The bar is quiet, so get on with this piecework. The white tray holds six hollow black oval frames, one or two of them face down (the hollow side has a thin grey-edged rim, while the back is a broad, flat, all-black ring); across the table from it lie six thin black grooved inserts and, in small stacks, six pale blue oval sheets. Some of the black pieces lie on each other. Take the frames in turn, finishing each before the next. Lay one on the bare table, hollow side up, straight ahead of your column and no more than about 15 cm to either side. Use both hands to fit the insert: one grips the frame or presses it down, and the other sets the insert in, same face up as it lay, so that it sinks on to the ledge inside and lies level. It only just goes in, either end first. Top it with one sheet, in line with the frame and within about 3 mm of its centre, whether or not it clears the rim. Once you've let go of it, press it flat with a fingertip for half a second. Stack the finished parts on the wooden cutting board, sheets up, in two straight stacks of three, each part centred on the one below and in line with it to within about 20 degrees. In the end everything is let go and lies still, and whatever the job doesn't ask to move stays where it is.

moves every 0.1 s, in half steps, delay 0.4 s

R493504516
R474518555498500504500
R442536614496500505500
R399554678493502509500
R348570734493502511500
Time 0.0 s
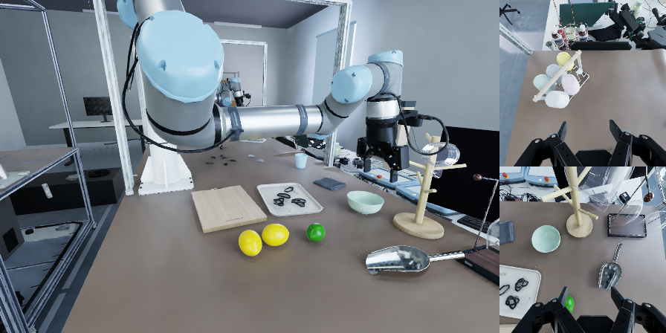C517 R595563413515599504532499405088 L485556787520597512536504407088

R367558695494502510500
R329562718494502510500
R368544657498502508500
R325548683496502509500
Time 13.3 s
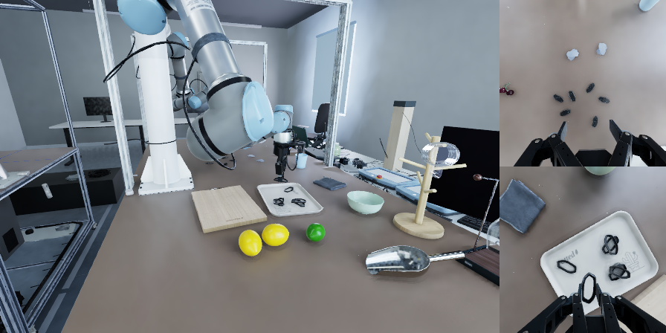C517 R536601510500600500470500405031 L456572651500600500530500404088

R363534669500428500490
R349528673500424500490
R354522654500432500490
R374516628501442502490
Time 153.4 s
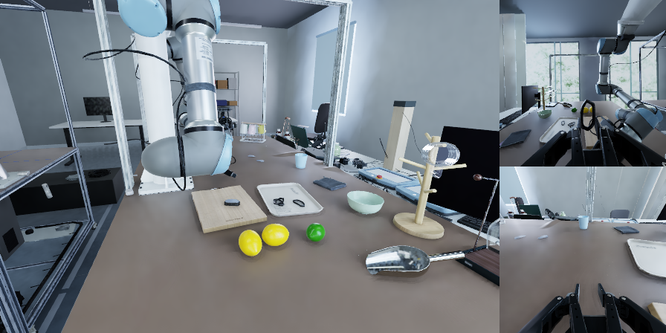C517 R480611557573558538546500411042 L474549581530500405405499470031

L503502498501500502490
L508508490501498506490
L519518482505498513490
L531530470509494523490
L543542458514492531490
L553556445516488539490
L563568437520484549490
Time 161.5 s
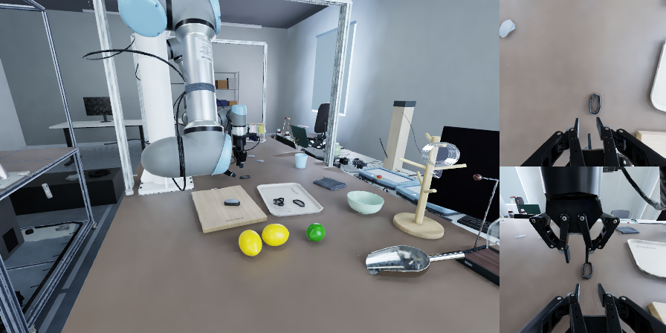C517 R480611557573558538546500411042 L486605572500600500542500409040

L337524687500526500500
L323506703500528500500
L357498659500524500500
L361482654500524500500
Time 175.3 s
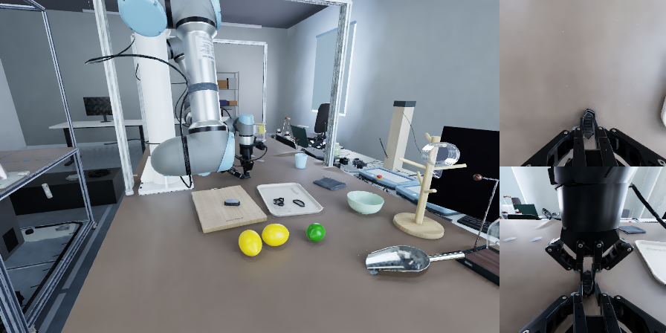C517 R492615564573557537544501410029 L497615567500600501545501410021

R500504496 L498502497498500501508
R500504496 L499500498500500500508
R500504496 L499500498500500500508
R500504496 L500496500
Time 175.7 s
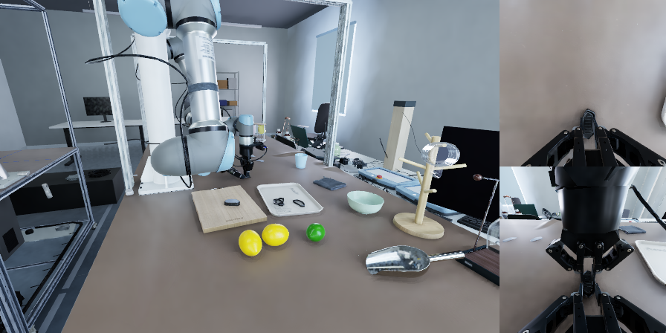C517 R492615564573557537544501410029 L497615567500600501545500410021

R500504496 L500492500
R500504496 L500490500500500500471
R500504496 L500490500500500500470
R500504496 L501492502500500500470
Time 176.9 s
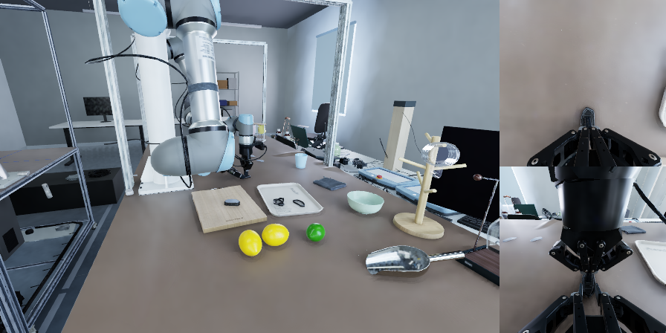C517 R492615564573557537544501410029 L497615566500600500545500410000

R500504496 L500506500
R500504496 L499506503
R500504496 L499504503
R500504496 L498506504
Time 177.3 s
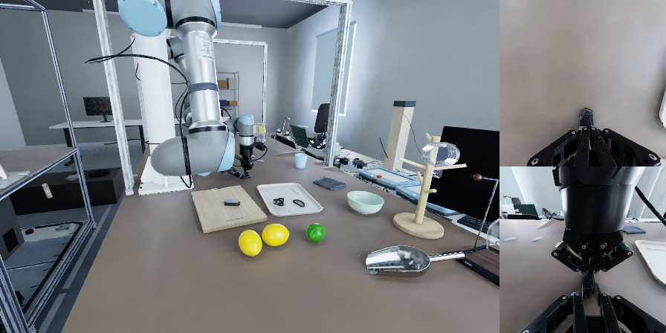C517 R492615564573557537544501410029 L497615565500600500545500410000

R500504496 L496508505
R500504496 L495508508
R500504496 L495510508
R500504496 L495508508
R500504496 L496506505
R500504496 L498504504
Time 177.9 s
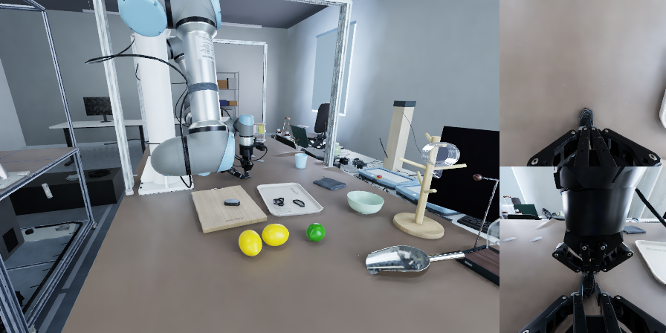C517 R492615564573557537544501410029 L497616565500600500544500410000

R500504496 L498504504
R500504496 L498504504
R500504496 L498504504
R500504496 L498504504
R500504496 L499504503
R500504496 L499502503
R500504496 L499502503
R500504496 L499502503
R500504496 L499502503
R500504496 L499502503
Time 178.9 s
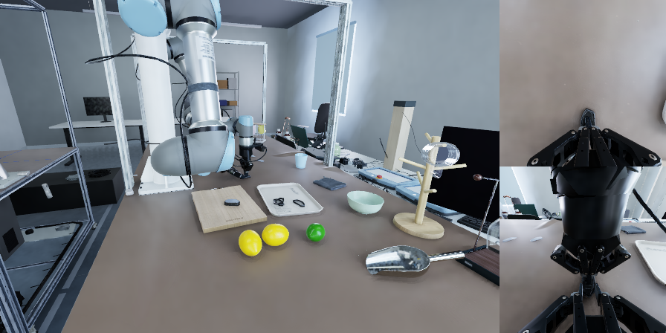C517 R492615564573557537544501410029 L497617566500600500544500410000

R500504496 L499502503
R500504496 L499492503
R500504496 L501482502
R500504496 L501470502500498500534
R500504496 L504460502500500500534
R500504496 L505452504500500500534
R500504496 L506454506500500500533
R500504496 L506466506500500500520
R500504496 L505476504500500500506
R500504496 L505486504
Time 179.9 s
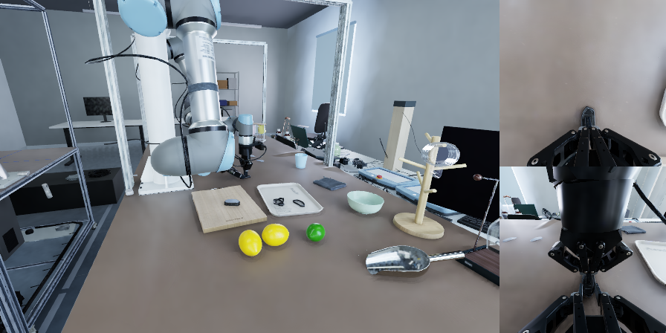C517 R492615564573557537544501410029 L497613566500600500545500411013

R500504496 L504492502
R500504496 L504494502
R500504496 L504496502
R500504496 L504496502
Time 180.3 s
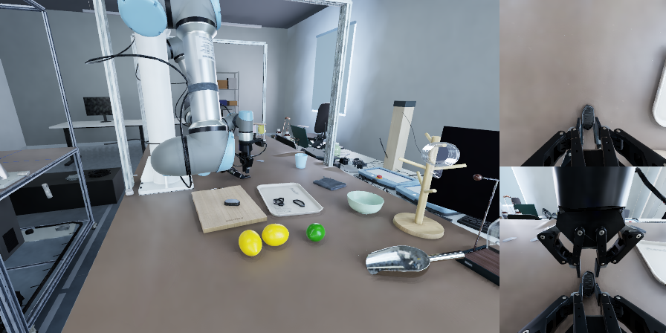C517 R492615564573557537544501410029 L497610566500600500545500411033

R500504496 L504498502
R500504496
R500504496
R500504496
R500504496
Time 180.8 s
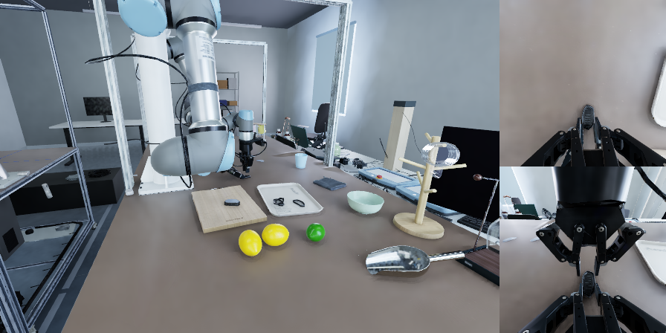C517 R492615564573557537544501410029 L497609567500600500545500411033

R500504496
R500504496 L506502510
R500504496 L519506544500508500500
R500504496 L543512596502516499500
R500504496 L565516657503526501500
R500504496 L584518716503536501500
R500504496 L595514762501542502500
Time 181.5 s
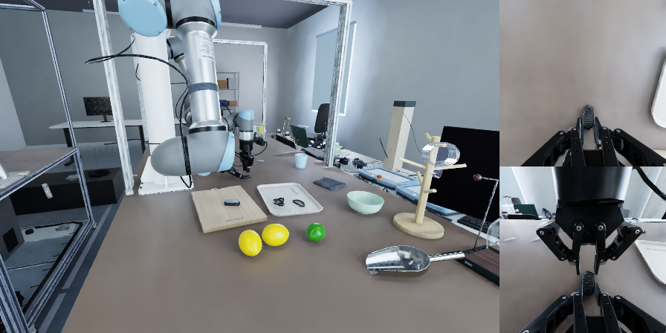C517 R492615564573557537544501410029 L498609567500600500544500410033

R500504496 L575510716501534502500
R500504496 L572504736500538500500
R500504496 L566498749500538500500
R500504496 L550496698500530500500
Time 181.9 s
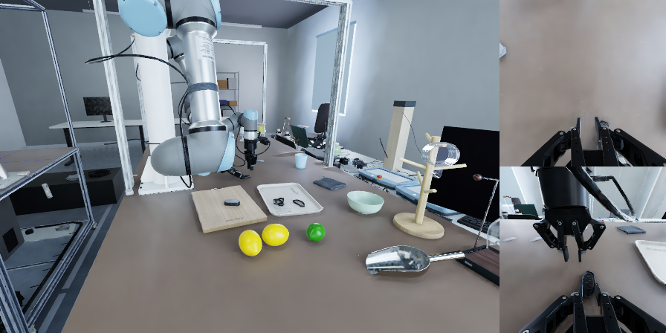C517 R492615564573557537544501410029 L506611587500600501534501406033

R500504496 L547490712500532500500
R500504496 L538486705498532501500
R500504496 L532484695497530499500
R500504496 L523486661497524499500
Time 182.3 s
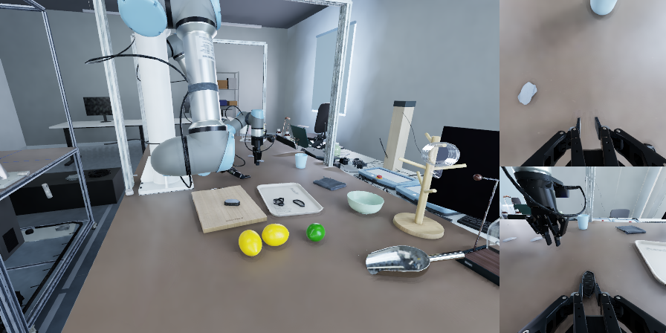C517 R492615564573557537544501410029 L515611616500600501519501402033

R500504496 L514490610499516498500
R500504496 L508494568500510500500
R500504496 L503498536
R501504497 L501500518
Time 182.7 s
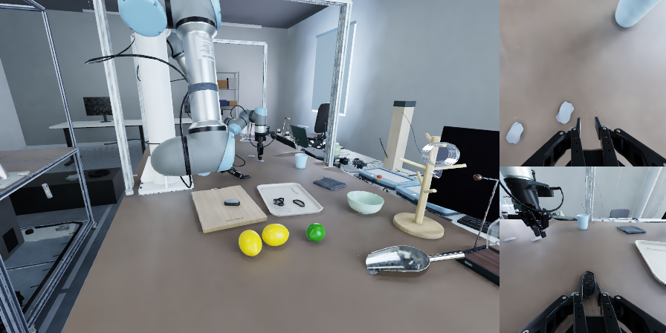C517 R492615564573557537544501410029 L519610639500600500506500400033

R500504496 L501500509
R500504496 L499500505
R500504496
R500504496
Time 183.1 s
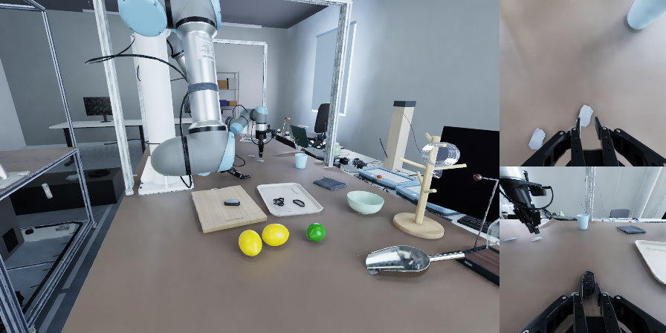C517 R492615564573557537544501410029 L520609647500600500502500400033

R500504496
R500504496
R501504497
R500504496
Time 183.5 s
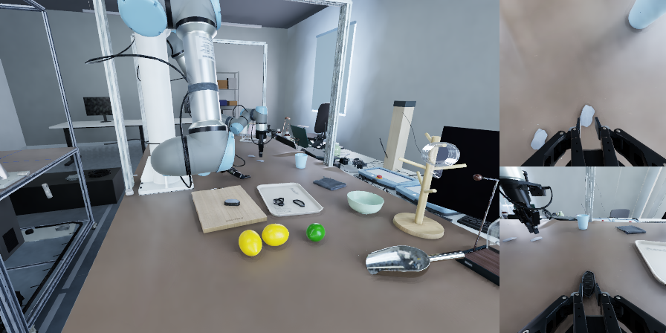C517 R492615564573557537544501410029 L520609648500600501502501400033

R500504496
R500504496
R500504496 L502512499
R500504496 L504522500
R500504496 L504532500
R500504496 L505536497
R500504496 L505536497
R501504497 L505534497
R500504496 L504526495
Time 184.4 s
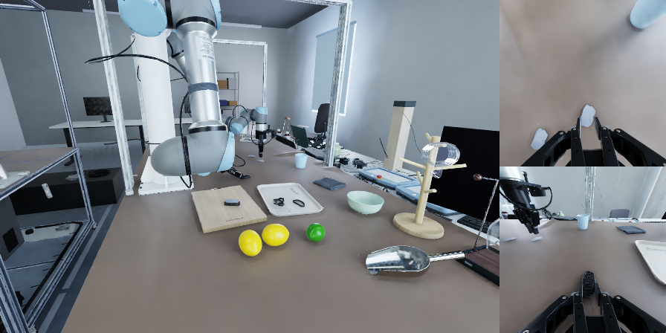C517 R492615564573557537544501410029 L520610648500600501502501400033

R500504496 L502522496
R500504496 L502520496
R500504496 L501516497
R500504496 L500512496
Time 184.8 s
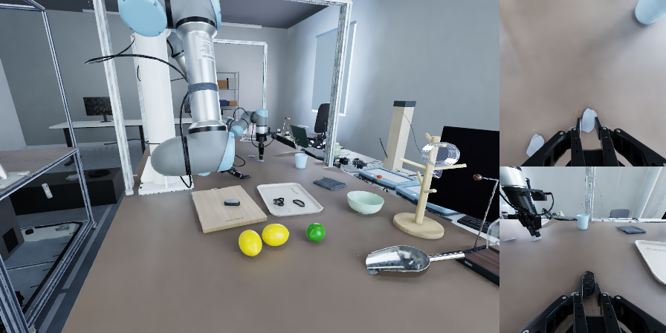C517 R492615564573557537544501410029 L521614648500600501502501400033

R500504496 L500508496
R500504496 L500506496
R500504496 L500504496499502498466
R500504496 L501502497499500498466
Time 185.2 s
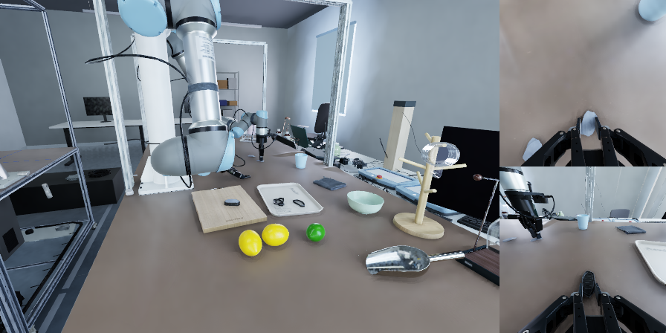C517 R492615564573557537544501410029 L521616648500600501502501400033

R501504497 L502500499500500500466
R500504496
R500504496 L499500503500500500475
R500504496 L499500503500500500475
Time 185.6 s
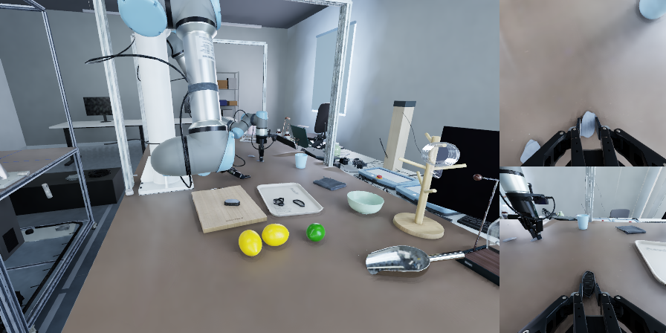C517 R492615564573557537544501410029 L521617648500600500502500400033

R500504496 L498488501500500500475
R500504496 L498476501
R501504497 L498464501
R500504496 L498454501
R500504496 L499460503
R500504496 L499470503
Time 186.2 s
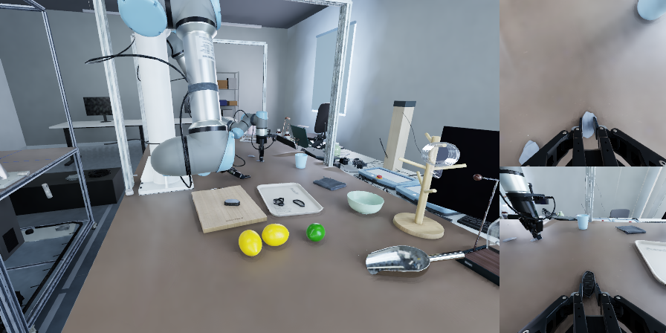C517 R492615564573557537544501410029 L521617647500600500501500400025

R500504496 L500480504
R500504496 L502488503
R500504496 L502492503
R500504496 L502496503
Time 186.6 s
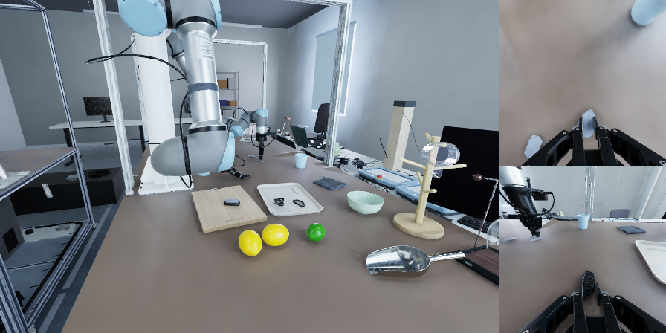C517 R492615564573557537544501410029 L521613647500600500501500400025

R501504497 L502498503
R501504497
R500504496
R500504496
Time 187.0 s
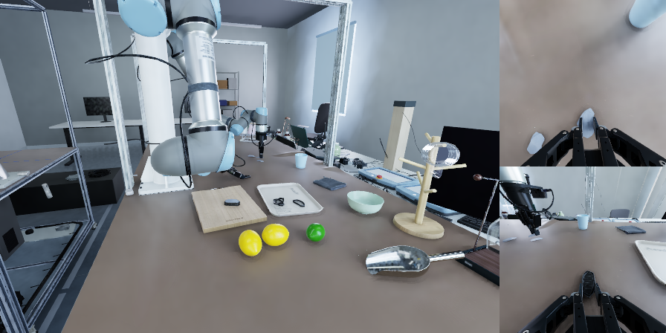C517 R492615564573557537544501410029 L521611647500600500501500400025

R500504496
R500504496
R500504496
R500504496
R500504496
R500504496
R500504496 L496500486500498500490
R500504496 L491504454500492500490
R500504496 L483506405501484502490
R500504496 L471508350501474502490
R500504496 L459508297501464502490
R500504496 L442506258500454500490
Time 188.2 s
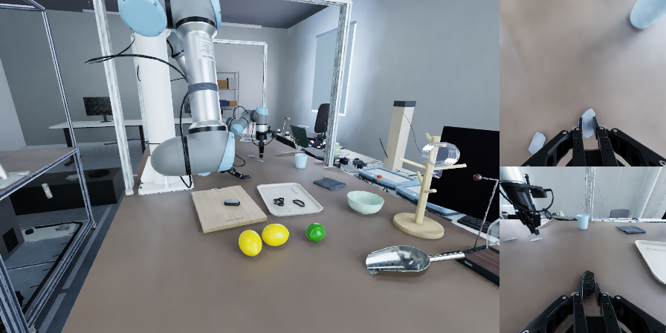C517 R492615564573557537544501410029 L521611647500600500502500400025

R500504496 L450504302500462500490
R500504496 L438500286500460500490
R500504496 L428494277500458500490
R500504496 L416490264500454500490
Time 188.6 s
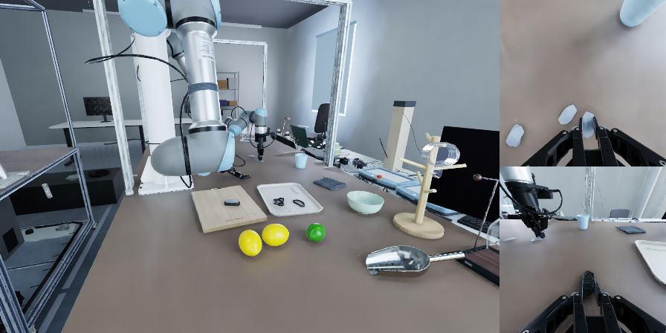C517 R492615564573557537544501410029 L518612629500600501514501401025

R500504496 L411484267499454498490
R500504496 L417482293499460498490
R500504496 L434482342499468498490
R500504496 L454486395499480498490
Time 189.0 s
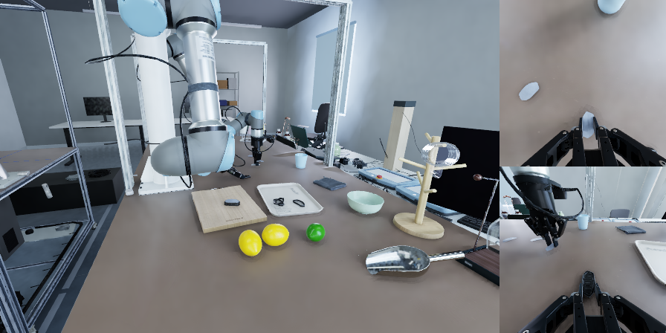C517 R492615564573557537544501410029 L511612606500600501529501404025

R500504496 L472490437500488500490
R500504496 L484494465
R500504496 L492496482
R500504496 L497496490
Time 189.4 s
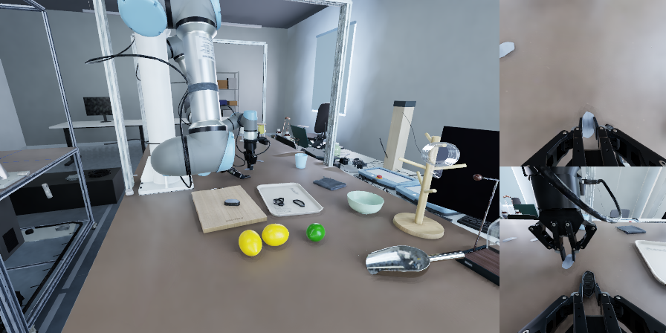C517 R492615564573557537544501410029 L501611579500600501546500411025

R501504497 L497498495
R500504496 L498498497
R500504496
R500504496
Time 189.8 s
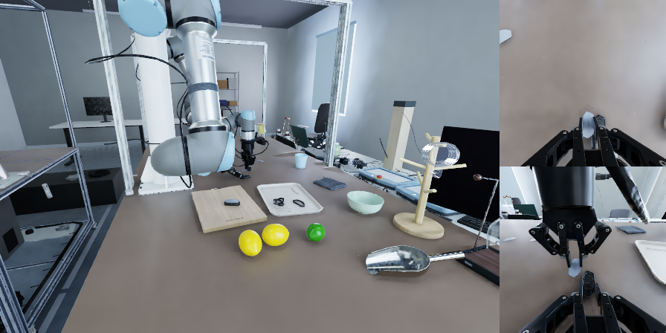C517 R492615564573557537544501410029 L499610576500600501548500412025

R500504496
R500504496
R500504496
R500504496
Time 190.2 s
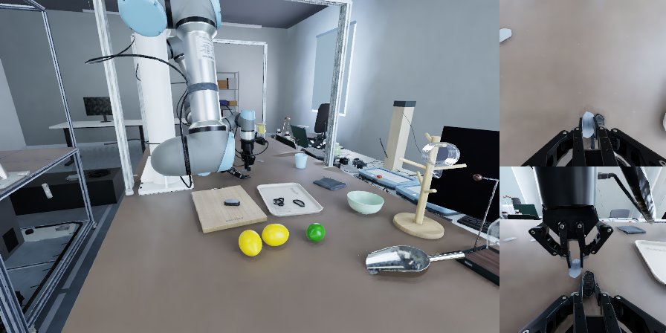C517 R492615564573557537544501410029 L499610575500600501548501412025

R500504496
R500504496 L499506491
R500504496 L497510479500502500490
R500504496 L494512471
R500504496 L493514465500504500490
R501504497 L493514465
R500504496 L493514465
R500504496 L492514467500504500490
R500504496 L493512469
R500504496 L494510478
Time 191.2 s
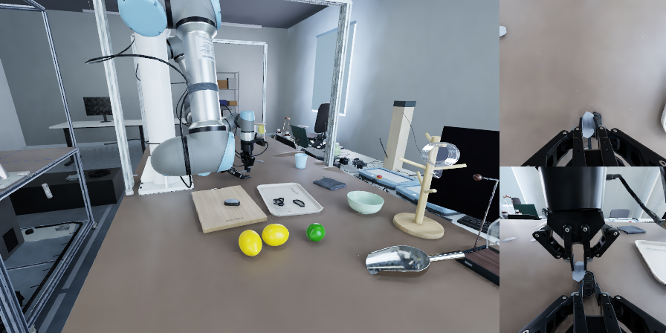C517 R492615564573557537544501410029 L498611572500600501547500412025

R500504496 L492514482
R501504497 L491516485
R500504496 L495514491
R501504497 L497516495
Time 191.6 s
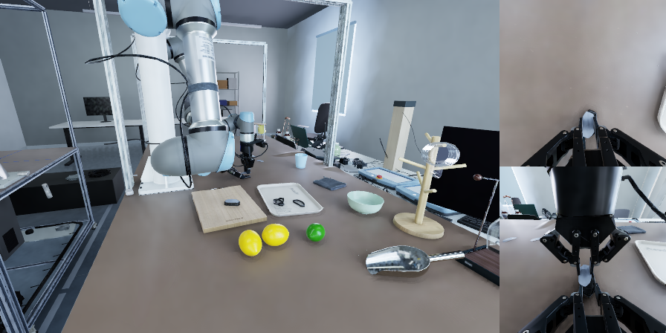C517 R492615564573557537544501410029 L498612568501600501546500411025

R500504496 L500516496
R500504496 L501514497
R500504496 L501510497
R500504496 L499508498
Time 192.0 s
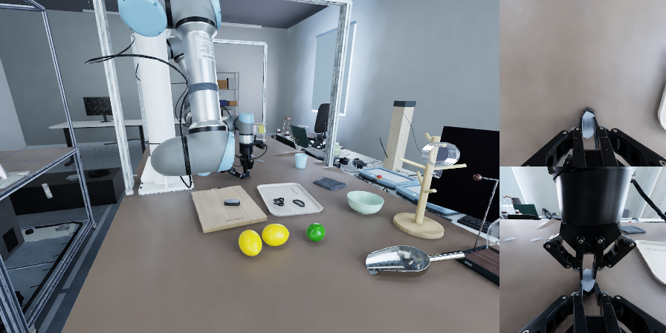C517 R492615564573557537544501410029 L497614566500600501545500411025

R500504496 L499504498
R501504497
R501504497
R500504496 L500502500500500500514
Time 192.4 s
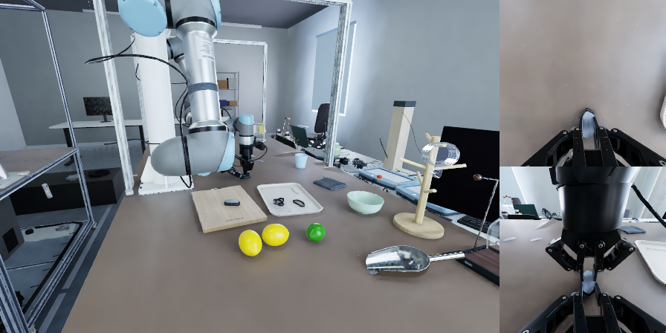C517 R492615564573557537544501410029 L497615566500600501545500411025

R500504496 L500500500500500500509
R500504496 L500500500500500500509
R500504496 L500500500500500500509
R500504496 L500496500500500500505
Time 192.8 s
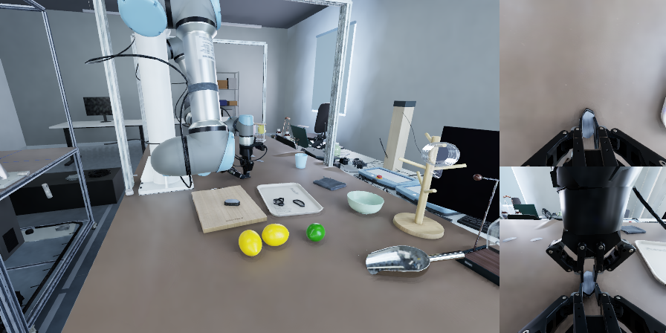C517 R492615564573557537544501410029 L497616566500600501546500411025

R500504496 L500492500
R500504496 L500490500500500500466
R500504496 L500490500500500500466
R500504496 L501492502500500500466
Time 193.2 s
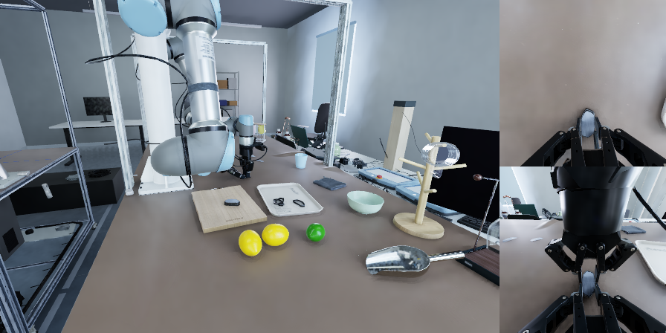C517 R492615564573557537544501410029 L497616566500600501546500411033

R500504496 L501494502
R500504496 L503498501500500500480
R501504497 L503502501500500500494
R501504497 L504504500
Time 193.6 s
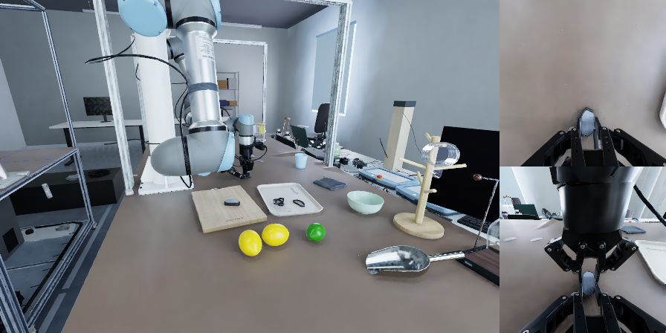C517 R492615564573557537544501410029 L497615566500600501546500411027

R500504496 L503506498
R500504496 L503506498
R500504496 L502506499
R500504496 L500506500
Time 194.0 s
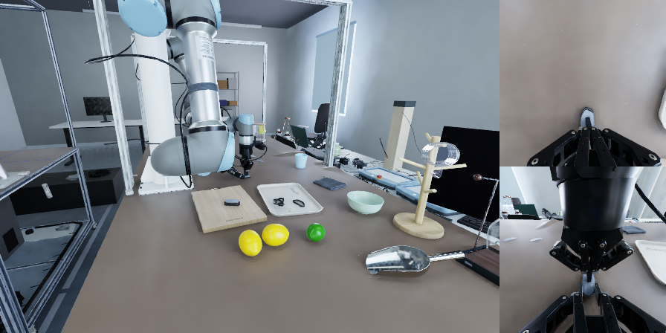C517 R492615564573557537544501410029 L497615566500600501546500411000

R500504496 L498506501
R500504496 L498506501
R500504496 L498508504
R501504497 L496510505
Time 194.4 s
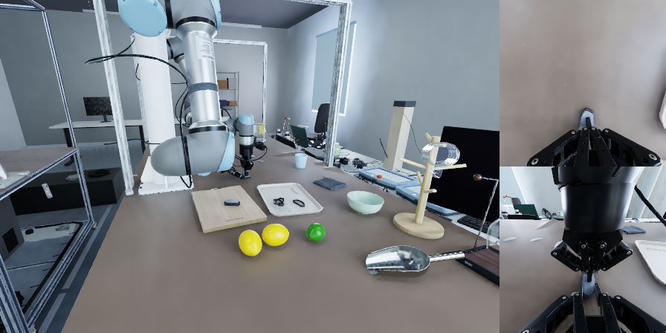C517 R492615564573557537544501410029 L497615566500600501546500411000

R500504496 L494510506
R500504496 L494510506
R500504496 L496508505
R500504496 L497506502
R500504496 L497506502
R500504496 L497506502
R500504496 L496504500
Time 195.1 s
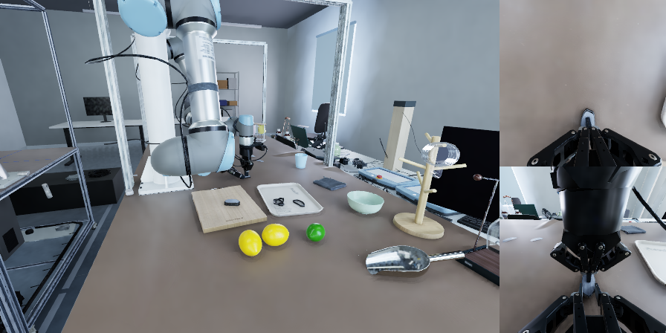C517 R492615564573557537544501410029 L497616566500600500546500411000

R500504496 L496504500
R500504496 L497504502
R501504497 L496504500
R501504497 L497504502
R500504496 L497504502
R500504496 L497504502
R500504496 L497504502
R500504496 L497504502
R501504497 L497504502
R501504497 L497504502
R500504496 L497504502
R500504496 L497504502
R500504496 L497504502
R500504496 L497500499
R500504496 L499498498
R500504496 L499490498
R501504497 L499482498
R501504497 L498470501500500500534
R501504497 L498460501498500501534
R500504496 L499454505500500500534
R500504496 L499452510500500500533
R500504496 L502460511500500500520
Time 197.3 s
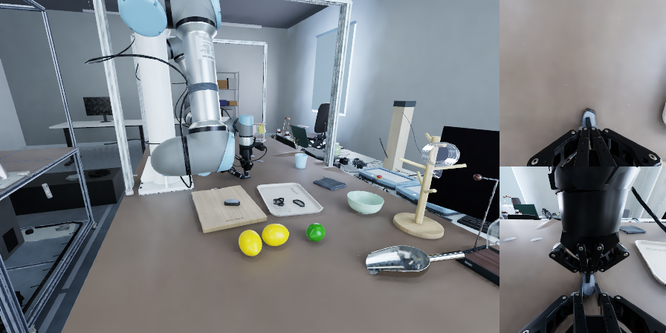C517 R492615564573557537544501410029 L497615566500600501546500411000

R500504496 L502458511500500500506
R500504496 L502458511
R500504496 L500454512
R498504497 L500452512
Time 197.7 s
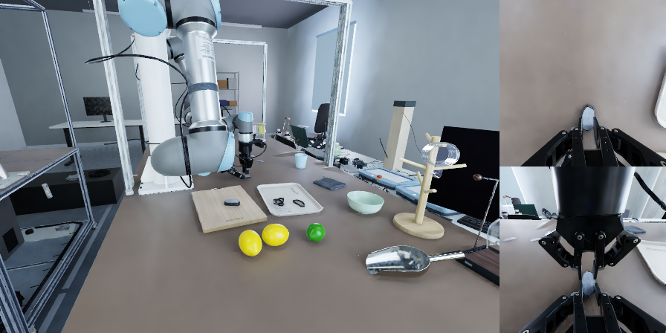C517 R492615564573557537544501410028 L496610567500600500546500411034

R500504496 L501460509
R500504496 L502470508
R500504496 L503480505
R500504496 L502488503
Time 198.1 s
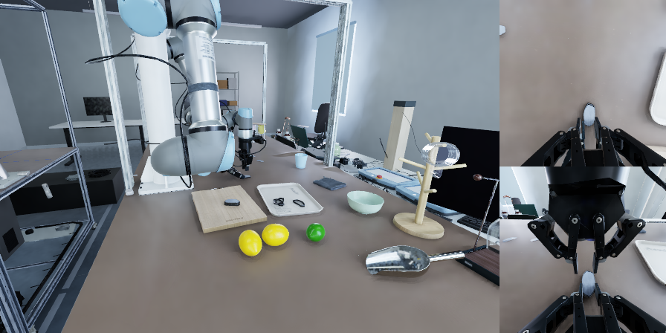C517 R492615564573557537544501410028 L496606568500600500546500411034

R500504496 L502492503
R500504496 L504496502
R500504496
R500504496
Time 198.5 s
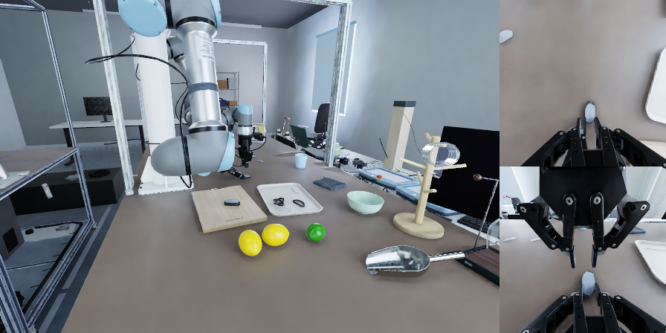C517 R492615564573557537544501410028 L496602568500600500546500411034

R498504497
R498504497
R500504496
R500504496
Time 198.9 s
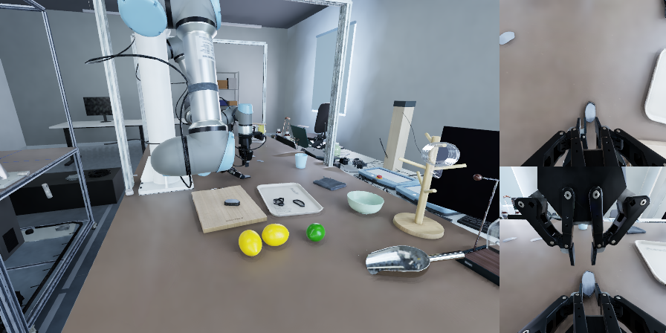C517 R492615564573557537544501410028 L496601569500600500546500411034

R500504496
R500504496
R500504496
R498504497
R498504497
